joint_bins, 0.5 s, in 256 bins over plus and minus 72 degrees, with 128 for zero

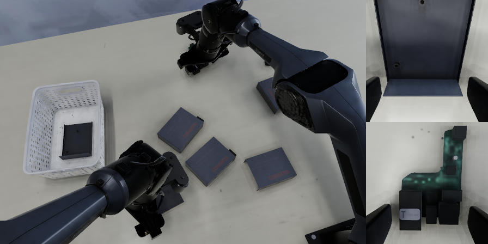R joints 16 146 -124 3 59 -3, 541 -154 21, 25 8 -97, 29 -96 -1, 76. L joints -51 109 -60 3 54 24, 195 86 20, -5 15 -99, -97 -25 1, 85. Camera 66 21 620, 45 -12 -88, -25 -97 0

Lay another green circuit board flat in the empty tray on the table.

128 128 128 128 128 128 118 127 115 121 129 145 126 219
